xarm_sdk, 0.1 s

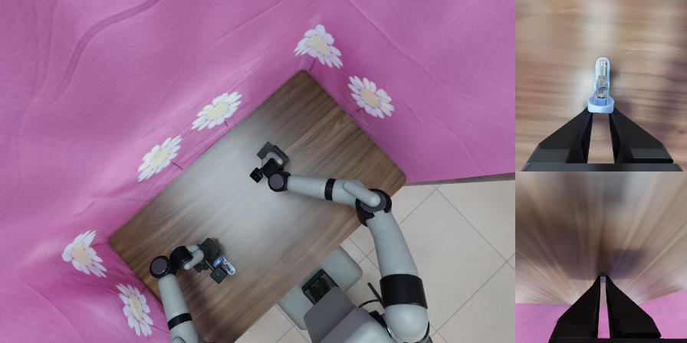R 510 -247 14, 4 -38 -92, 100 10 0, 8. L 378 176 52, -43 -5 -90, -8 100 -1, 23. Camera 447 -86 1205, 5 -5 -100, -67 -75 0
right.set_servo_cartesian([510.0, -246.7, 14.1, -179.8, 22.3, 95.8])
right.set_gripper_position(74)
left.set_servo_cartesian([378.0, 176.2, 51.7, -179.2, -25.6, -175.5])
left.set_gripper_position(220)

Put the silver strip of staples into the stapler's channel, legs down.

right.set_servo_cartesian([497.3, -227.8, 35.1, -180.5, 23.2, 100.6])
right.set_gripper_position(54)
left.set_servo_cartesian([378.2, 176.0, 51.8, -179.1, -25.6, -175.5])
left.set_gripper_position(205)
